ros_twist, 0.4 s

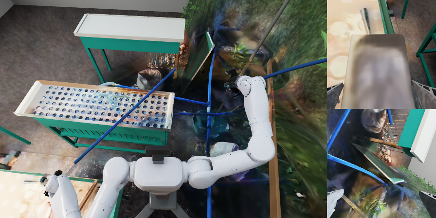R 552 -415 436, 75 18 -64, 58 28 76, 82. L -14 666 138, 15 62 -77, 97 -22 0, 76. Camera -173 -39 1279, 52 2 -86, 1 -100 -2

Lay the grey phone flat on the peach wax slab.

right_twist: {linear: {x: 0.000, y: 0.000, z: 0.000}, angular: {x: 0.00, y: 0.00, z: 0.00}}
right_gripper: {position: 0.083}
left_twist: {linear: {x: -0.138, y: 0.023, z: -0.028}, angular: {x: 0.00, y: -0.02, z: 0.21}}
left_gripper: {position: 0.050}
